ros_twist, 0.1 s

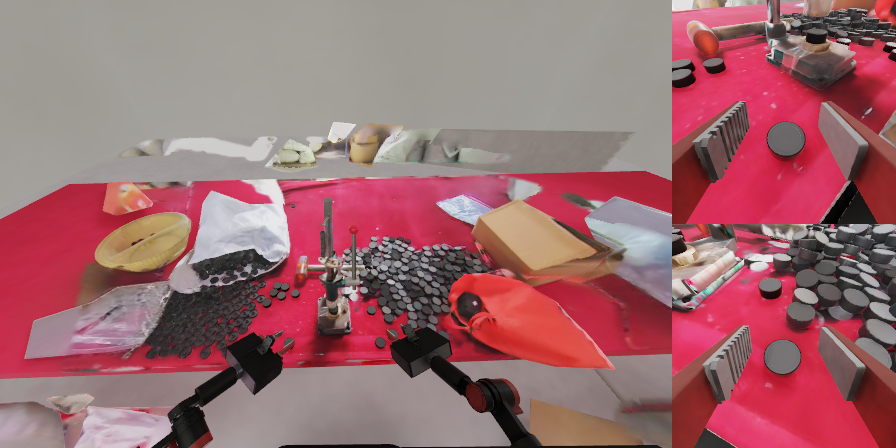R 490 -195 48, 77 34 -54, 40 -92 0, 48. L 465 168 49, 71 -58 -41, -63 -77 0, 49. Base. Camera 104 -2 783, 80 0 -60, 0 -100 -1

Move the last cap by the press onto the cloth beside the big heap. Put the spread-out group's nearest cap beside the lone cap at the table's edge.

right_twist: {linear: {x: 0.056, y: 0.035, z: -0.005}, angular: {x: 0.07, y: -0.18, z: -0.07}}
right_gripper: {position: 0.048}
left_twist: {linear: {x: 0.000, y: 0.000, z: 0.000}, angular: {x: 0.00, y: 0.00, z: 0.00}}
left_gripper: {position: 0.048}
cmd_vel: {linear: {x: 0.000, y: 0.000}, angular: {z: 0.00}}
